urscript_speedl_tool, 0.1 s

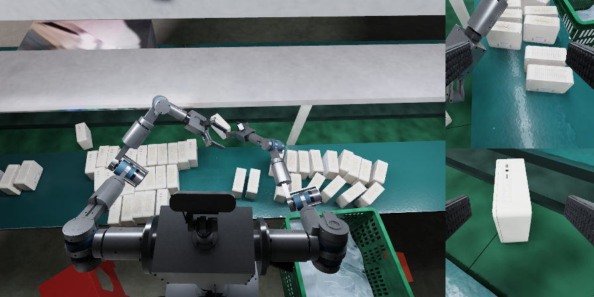R 62 1252 954, -47 54 70, 83 0 55, 92. L 28 1034 710, 78 62 -9, -12 0 -99, 92. Camera 1352, 1 84 54, 100 -2 0

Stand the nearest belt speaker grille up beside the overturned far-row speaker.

speedl(in_tool([-0.020, -0.007, 0.007, -0.01, -0.01, -0.06]), a=5) # right
rq_move(1) # right
speedl(in_tool([0.000, 0.000, 0.000, 0.00, 0.00, 0.00]), a=5) # left
rq_move(1) # left
